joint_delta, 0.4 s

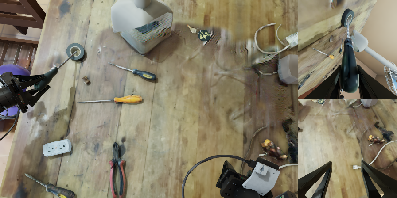R joints -37 87 68 -35 -13 -18, 337 -442 172, 58 -16 -80, -27 -96 0, 68. L joints 4 114 76 1 43 -97, 523 157 154, 64 -63 -44, 65 15 75, 36. Camera 385 -163 744, 21 -1 -98, 11 -99 4

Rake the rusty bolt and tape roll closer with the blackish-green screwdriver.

R500500500500500500501 L533391416419527518464
